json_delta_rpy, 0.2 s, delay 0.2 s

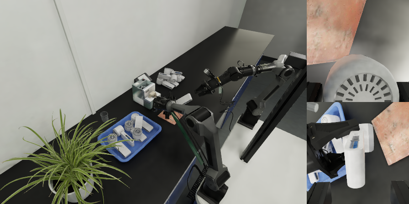R 293 -56 238, 64 42 -65, -22 -71 -67, 39. L 407 31 127, 9 -74 -66, 31 -61 73, 57. Camera 0 741 842, 48 -60 -64, -78 -62 0

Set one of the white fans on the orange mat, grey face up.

{"right": {"position": {"x": 15.0, "y": 11.8, "z": -10.9}, "rotation": {"roll": 0.0, "pitch": 0.4, "yaw": 0.2}}, "left": {"grip": 0.17}}
